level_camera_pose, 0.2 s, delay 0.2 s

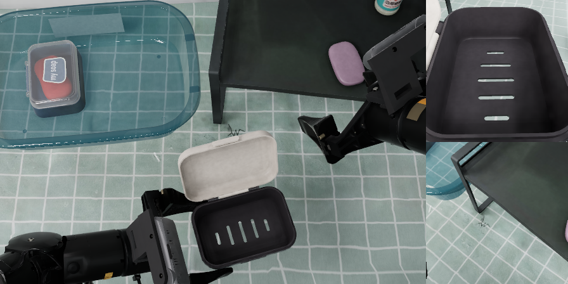R 156 620 308, -44 71 54, 80 4 60, 99. L -1 735 165, 88 41 23, 26 -1 -97, 85. Camera 890, 0 93 38, 100 0 0
R539655327456571554580504560099 L500684291588541523526499403085

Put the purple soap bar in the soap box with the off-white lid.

R547660339473575560592502539100 L500684291588541523526499403044
